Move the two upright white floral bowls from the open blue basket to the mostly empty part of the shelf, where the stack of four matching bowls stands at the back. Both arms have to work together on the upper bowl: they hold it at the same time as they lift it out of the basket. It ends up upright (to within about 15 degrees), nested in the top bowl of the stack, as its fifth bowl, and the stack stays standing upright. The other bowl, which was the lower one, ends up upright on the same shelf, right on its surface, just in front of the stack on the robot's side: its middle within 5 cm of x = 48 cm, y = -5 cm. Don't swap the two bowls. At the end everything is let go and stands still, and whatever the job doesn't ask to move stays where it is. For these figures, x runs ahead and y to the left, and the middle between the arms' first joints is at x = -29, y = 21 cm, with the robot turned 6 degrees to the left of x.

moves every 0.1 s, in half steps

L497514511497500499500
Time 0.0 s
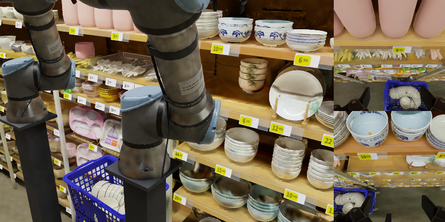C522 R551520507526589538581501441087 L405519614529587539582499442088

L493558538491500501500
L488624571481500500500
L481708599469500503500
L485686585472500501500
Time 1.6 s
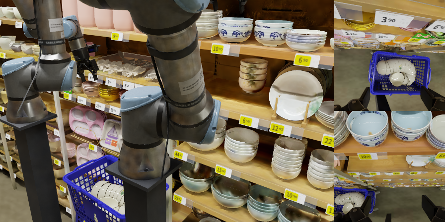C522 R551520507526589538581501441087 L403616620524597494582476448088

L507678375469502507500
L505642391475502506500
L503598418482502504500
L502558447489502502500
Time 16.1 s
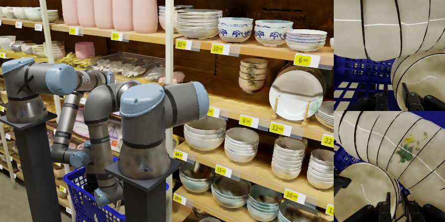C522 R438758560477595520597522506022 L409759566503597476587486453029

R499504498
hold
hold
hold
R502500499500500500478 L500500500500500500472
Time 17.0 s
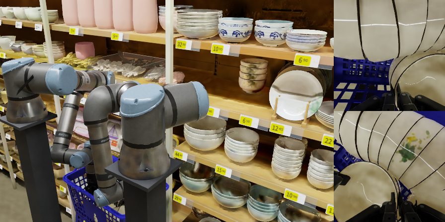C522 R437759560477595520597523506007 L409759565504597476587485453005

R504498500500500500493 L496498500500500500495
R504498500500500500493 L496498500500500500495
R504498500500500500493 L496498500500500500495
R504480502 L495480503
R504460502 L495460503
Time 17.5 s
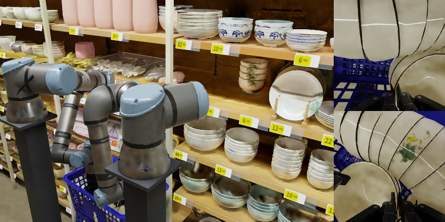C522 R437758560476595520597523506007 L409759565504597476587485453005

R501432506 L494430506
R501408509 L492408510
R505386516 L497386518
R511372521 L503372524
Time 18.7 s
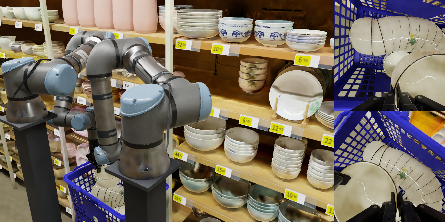C522 R442713570476595520597523506007 L415714575504597476587485453005

R536326534 L529324536
R532344529 L525344532
R529364524 L521364527
R522406517 L513404518
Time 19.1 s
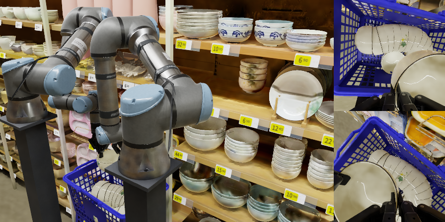C522 R445696574476595520597523506007 L418697579504597476587485453005

R515440509 L509438511
R510466505 L503466505
R508484502 L499482503
R507492500 L499492503
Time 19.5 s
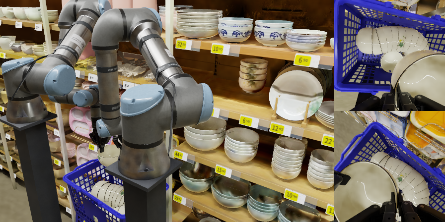C522 R446689575476595520597523506007 L419690580504597476587485453005

R507496500 L498496501
R507498500
R507498500
R506498501
R506498501499502498519 L497498502
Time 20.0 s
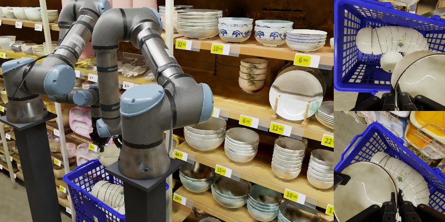C522 R447689575476595520597523506008 L419689580504597476587485453005

R504498500499502498519 L497498502
R506498501499502498519 L497498502
R506496501500502500519 L497498502
R508474497500500500540
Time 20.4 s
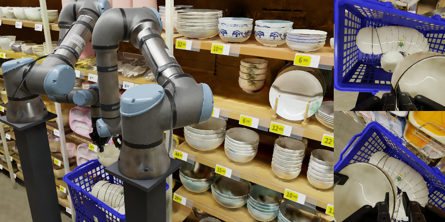C522 R447689575477595519597522506026 L419689580504597476587485453004

R512452493500500500540
R516434488500500500540
R518422484500500500540
R516438488500500500540
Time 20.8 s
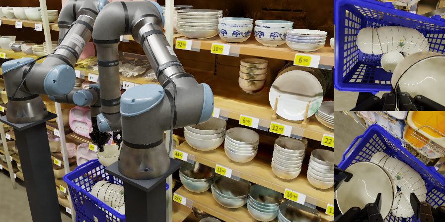C522 R449682574477595519597522505060 L419689580504597476587485453004

R511456491500500500534
R507474496500500500521
R503486498500500500521
R502492499500500500511
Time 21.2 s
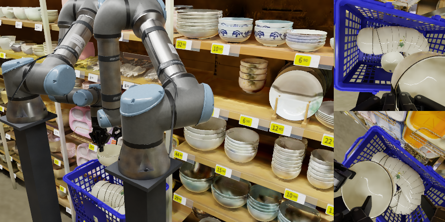C522 R450678573477595519597522505087 L419689580504597476587485453004

R500496500
hold
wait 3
R500500500501502502500
R501496497501508506500
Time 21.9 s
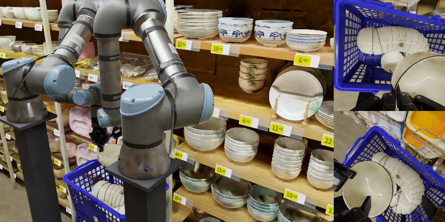C522 R450678573477595519597522505088 L419689580504597476587485453004

R502490496502518511500
R504482491502532518500
R506476487500544526500
R508466483500556533500
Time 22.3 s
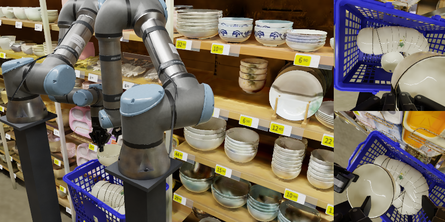C522 R450675572473593523596529495088 L419689580504597476587485453004

R510458478498564539500
R510448475496572547500
R511438469494576551500
R514428465493578556500
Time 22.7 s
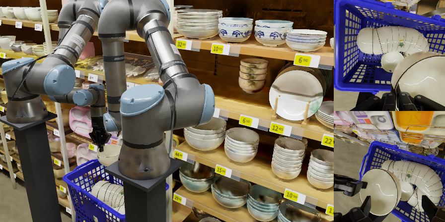C522 R451669569464588531583545468088 L419689580504597476587485453004

R513420461490578560500
R514414458489576561500
R515412455487572562500
R515410455486568561500
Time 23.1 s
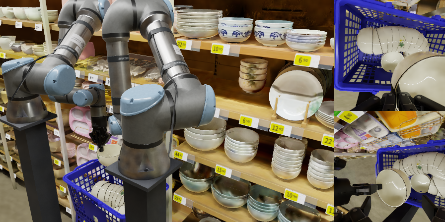C522 R453659565455579541555561444088 L419689580504597476587485453004

R515414455485562559500
R513418457486554553500
R511428460487544548500
R509440466489534540500
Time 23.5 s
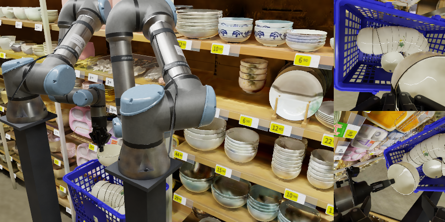C522 R454649560448570549526567430088 L419689580504597476587485453004

R507456474492524529500
R506472482496516519500
R503486489497510511500
R501494494499506506500
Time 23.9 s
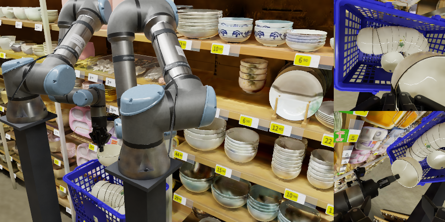C522 R455645558445566551513567427088 L419689580504597476587485453004

hold
hold
hold
R498500501
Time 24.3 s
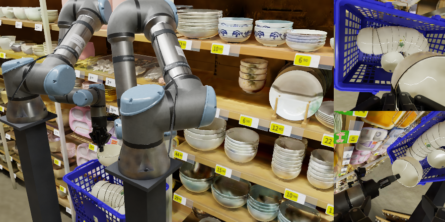C522 R455645557445566552512567427088 L419689580504597476587485453004

R496494505500504504500
R491486513499510510500
R485474521499516517500
R479462530500524526500
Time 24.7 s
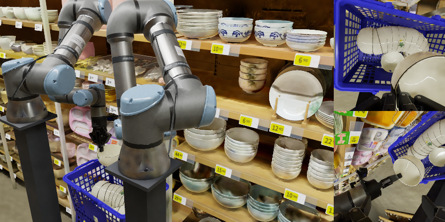C522 R454643558445564554507567426088 L419689580504597476587485453004

R474450538500530533500
R469438541500534542500
R464428544498538550500
R461418543498540558500
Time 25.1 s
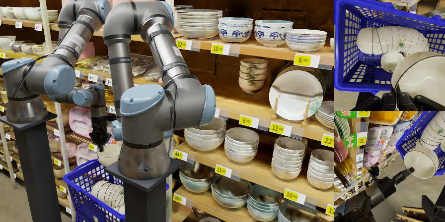C522 R451636563443555561486566427088 L419689580504597476587485453004

R460410542498540565500
R458402538495538571500
R459398533495536576500
R460394527494534581500
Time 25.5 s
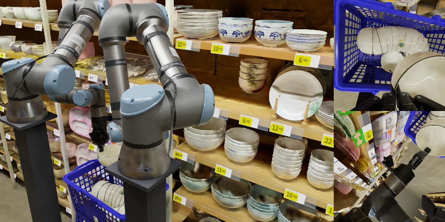C522 R446627567441542569460559430088 L419689580504597476587485453004

R461394520494530584500
R464396513492526585500
R466400507492520585500
R472406501491516581500
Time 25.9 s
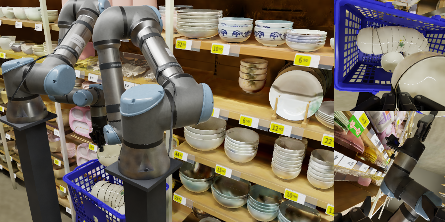C522 R441613569439521576432535436088 L419689580504597476587485453004

R477414498491512576500
R481422496491508569500
R484434493492504559500
R489446493495502548500
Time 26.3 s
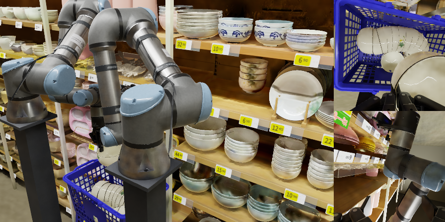C522 R439604569438505578422511438088 L419689580504597476587485453004

R491462494496500535500
R495474496498500523500
R496486498499500513500
R498492501500500507500
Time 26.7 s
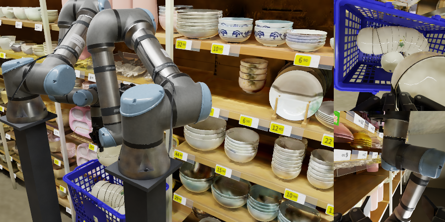C522 R438600568438499578422500438088 L419689580504597476587485453004

R498496501
hold
hold
hold
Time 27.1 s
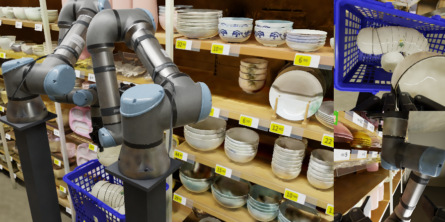C522 R438599568438498578422499438088 L419689580504597476587485453004

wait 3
L499478506
L498456508
L494416518499500503497
L492384524
L489354528498500504497
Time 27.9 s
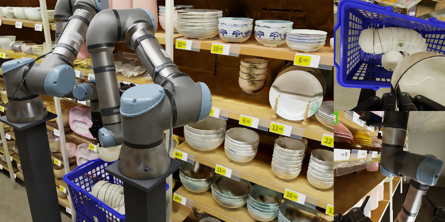C522 R438599568438498578422500438088 L418681582503597476587486453004

L486334530
L484322531
L488362522
L485358521
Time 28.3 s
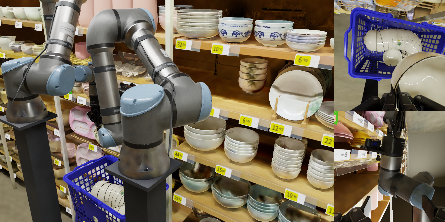C522 R438600568438498578422500438088 L417664586502597475587486453004

L485354521
L484338524
L483324525
L487362520
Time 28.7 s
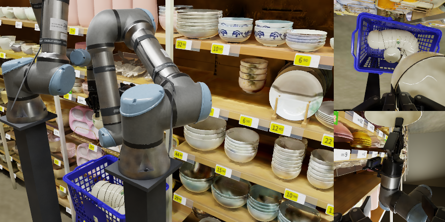C522 R438600568438498578422500438088 L415644589502597475587486453004

L484358519501498502497
L485354517
L483338518
L483322515503498501497
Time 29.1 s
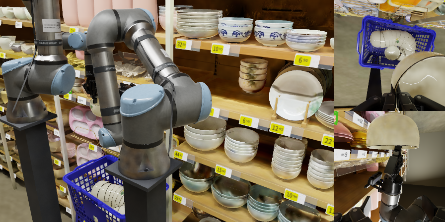C522 R438600568438498578422500438088 L414629591502597475587487453004

L486360511
L488354507
L494356499501500497497
L499346491
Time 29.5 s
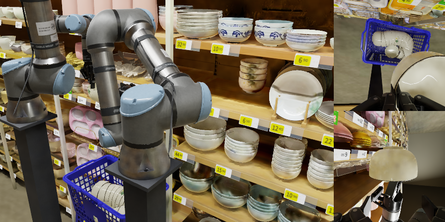C522 R438600568438498578422500438088 L412608592502597476588487453004

L506358482502502496497
L511372476
L511410479
L508442483
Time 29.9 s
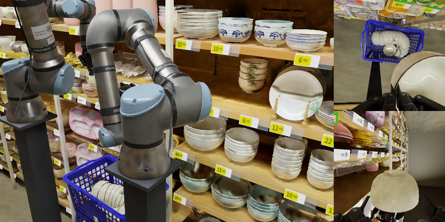C522 R438600568438498578422500438088 L413593590503597477587486453004

L505468490
L502484496
L502490499
L502494499
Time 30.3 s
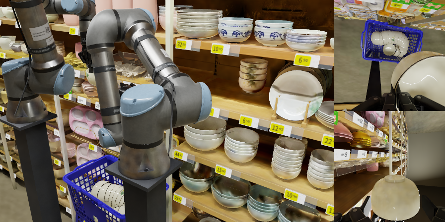C522 R438600568438498578422500438088 L413591589503597477587486453004

hold
hold
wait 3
R483508522
R443522571
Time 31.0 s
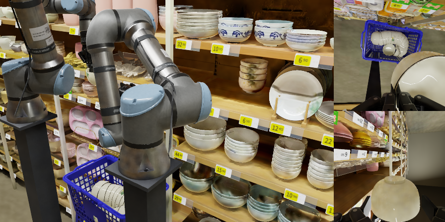C522 R438600568438498578422500438088 L413590589503597477587486453004

R402532618
R389532628
R409524604
R437516570
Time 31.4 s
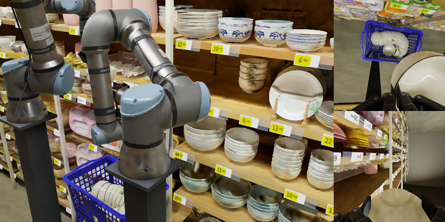C522 R427603582438498578421500438088 L413590589503597477587486453004

R465510538
R481506519
R491504508
R495504503
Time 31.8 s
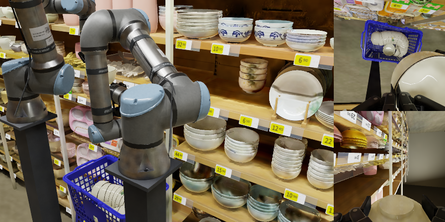C522 R423604586438498578421500438088 L413590589503597477587486453004

R498504501
hold
hold
hold
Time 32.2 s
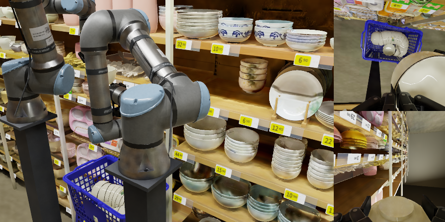C522 R423604586438498578422500438088 L413590589503597477587486453004

hold
R502494499
R502488499
R502488499 L498500501499500498525
R500488500 L498500501499500498525
R500490500 L498500501499500498525
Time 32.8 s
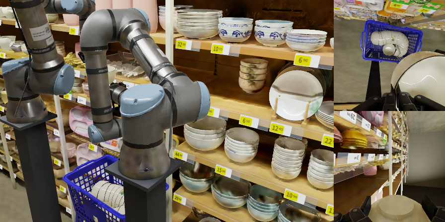C522 R423603586438498578422500438088 L413590589503597477587486453010

R500492500 L500498500500500500525
R500492500 L499488503500500500513
R500492500 L500478504
R500494500 L501470509
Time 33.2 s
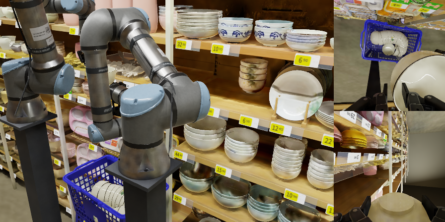C522 R423603585438498578422500438088 L413589589504597476587485453029

R500496500 L501474509
L500472507
L498474508
L498472508
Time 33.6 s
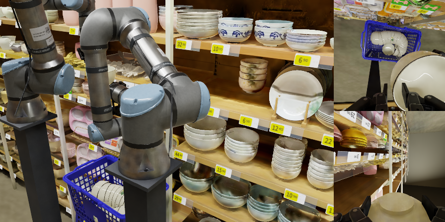C522 R423602586438498578421500438088 L413587590504597476587485453029

L498472508
L500474507
L500476507
L500478507
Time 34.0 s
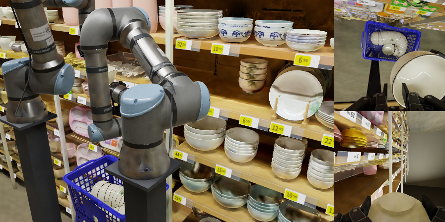C522 R423602586438498578422500438088 L413583590504597476587485453029

L499480506
L499480506
L499484506
L499486506
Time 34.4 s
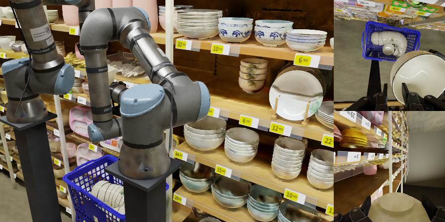C522 R423602586438498578422500438088 L413581591504597476587485453029

L499488506
L499488503
L499488503
L499488503
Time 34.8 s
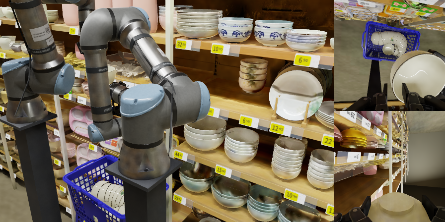C522 R423603585438498578422500438088 L413580591504597476587485453029

R500498500 L499488503
L499490503
L499490503
L500490504
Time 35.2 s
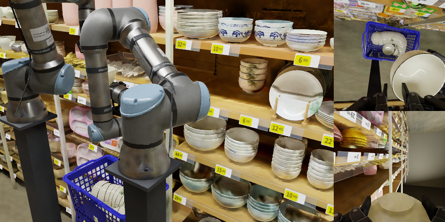C522 R423603585438498578422500438088 L413579591504597476587485453029

L500490504
L499490506
L498490504
L498490504
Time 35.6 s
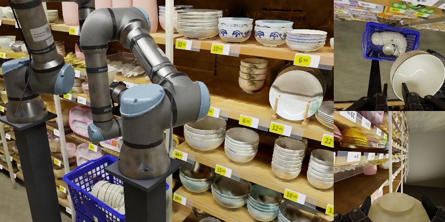C522 R423602585438498578422500438088 L413578592504597476587485453029

L499490503
L499492503
L499494503
L499496503
